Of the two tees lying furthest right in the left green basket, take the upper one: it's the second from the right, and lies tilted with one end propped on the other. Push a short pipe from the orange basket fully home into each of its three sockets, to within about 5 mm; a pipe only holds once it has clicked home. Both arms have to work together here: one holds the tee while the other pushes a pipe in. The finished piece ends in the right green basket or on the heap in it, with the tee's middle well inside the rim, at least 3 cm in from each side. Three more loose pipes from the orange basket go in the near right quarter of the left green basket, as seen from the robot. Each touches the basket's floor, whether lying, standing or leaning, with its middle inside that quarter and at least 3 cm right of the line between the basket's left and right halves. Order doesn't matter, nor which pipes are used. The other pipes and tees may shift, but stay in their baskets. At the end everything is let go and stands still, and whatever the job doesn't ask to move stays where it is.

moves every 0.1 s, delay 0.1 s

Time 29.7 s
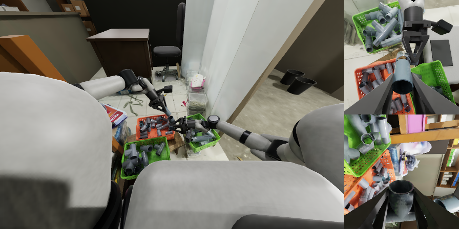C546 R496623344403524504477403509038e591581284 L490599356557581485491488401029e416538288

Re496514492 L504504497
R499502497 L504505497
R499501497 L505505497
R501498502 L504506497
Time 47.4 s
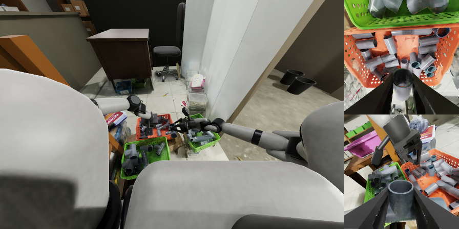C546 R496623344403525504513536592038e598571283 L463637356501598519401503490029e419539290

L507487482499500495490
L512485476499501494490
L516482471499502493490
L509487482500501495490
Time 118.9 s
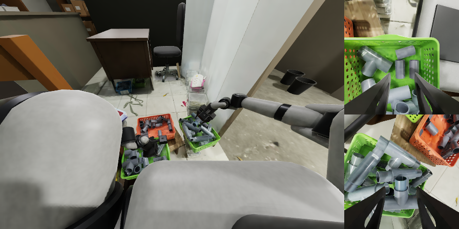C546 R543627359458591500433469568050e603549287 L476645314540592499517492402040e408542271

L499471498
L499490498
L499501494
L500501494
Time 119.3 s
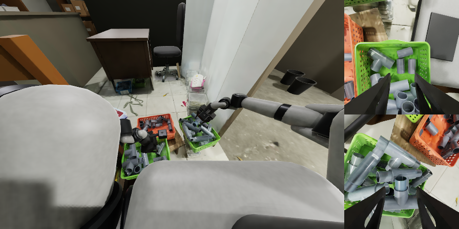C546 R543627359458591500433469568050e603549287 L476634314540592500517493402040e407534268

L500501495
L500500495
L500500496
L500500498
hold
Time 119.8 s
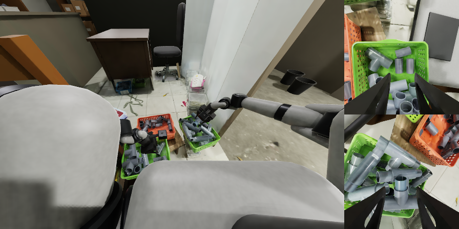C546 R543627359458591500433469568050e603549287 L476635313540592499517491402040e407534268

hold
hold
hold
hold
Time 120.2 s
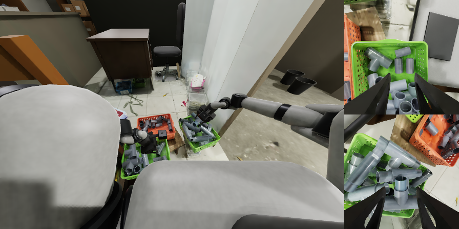C546 R543627359458591500433469568050e603549287 L476635313540592499517491402040e407534268

hold
hold
hold
hold
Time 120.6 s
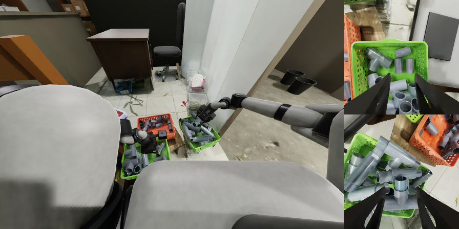C546 R543627359458591500433469568050e603549287 L476635313540592499517491402040e407534268

hold
hold
hold
hold
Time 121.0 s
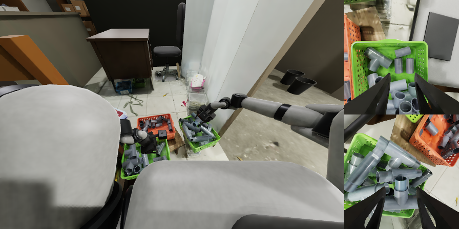C546 R543627359458591500433469568050e603549287 L476635313540592499517491402040e407534268

done
